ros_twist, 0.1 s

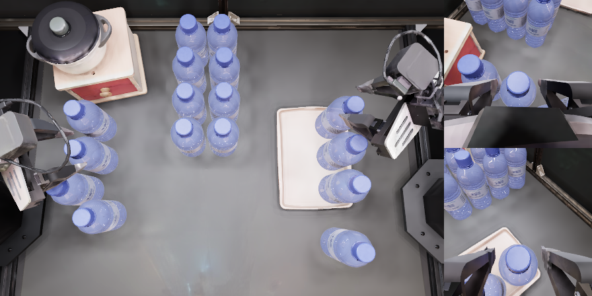R 179 -226 158, 42 58 -70, 80 -59 0, 56. L 105 253 148, 30 -61 -73, -90 -44 0, 55. Camera 6 -6 688, 18 1 -98, -1 -100 -1

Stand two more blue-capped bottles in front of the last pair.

right_twist: {linear: {x: 0.003, y: -0.003, z: 0.000}, angular: {x: 0.00, y: 0.00, z: 0.00}}
right_gripper: {position: 0.052}
left_twist: {linear: {x: 0.000, y: 0.000, z: 0.000}, angular: {x: 0.00, y: 0.00, z: 0.00}}
left_gripper: {position: 0.052}
